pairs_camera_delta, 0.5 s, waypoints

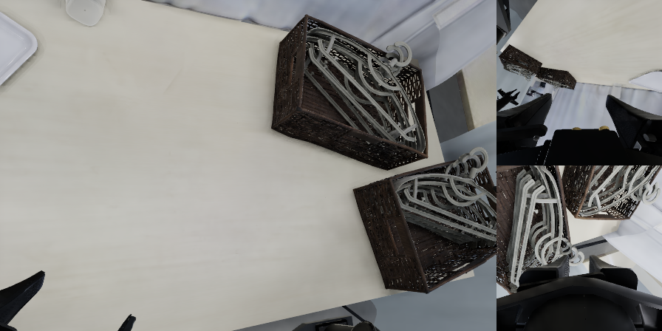R 471 30 668, 2 -26 97, 2 -97 -26, 26. L -175 148 376, 20 -39 90, -89 -45 0, 99. Camera 684, 45 -27 -85

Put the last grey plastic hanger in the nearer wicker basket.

R: position x=-98 y=+28 z=-59 rotation rx=+21.4 ry=+19.8 rz=-30.7 grip=+74 | L: position x=+0 y=+0 z=+0 rotation rx=-0.1 ry=+0.1 rz=+0.0 grip=+1
